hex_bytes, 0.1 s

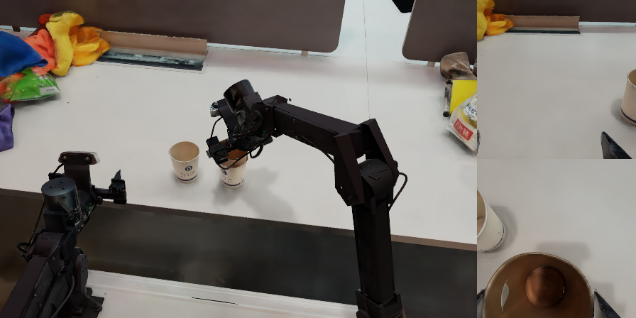R -11 822 863, -28 83 48, 86 0 51, 75. L -306 810 774, 11 20 97, 99 1 -11, 88. Camera 935, 0 70 71, 100 0 0

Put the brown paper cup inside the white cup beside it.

8058048048008008002DA800800800800800800000
